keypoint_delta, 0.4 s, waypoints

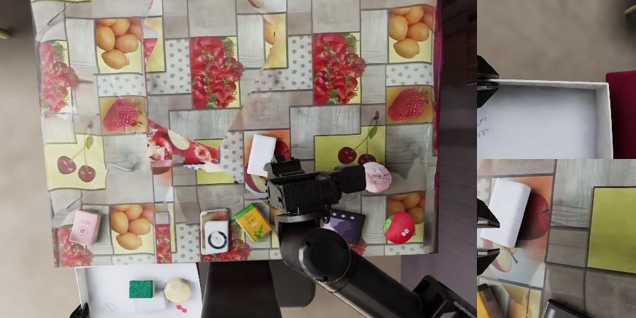R 80 810 -126, -18 98 -1, 11 1 -99, 22. L -384 950 -497, -2 91 40, 100 0 4, 3. Camera 875, 1 99 -11, 100 -1 0

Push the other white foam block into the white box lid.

R520508517510501497498500505 L500500500495500500504500500
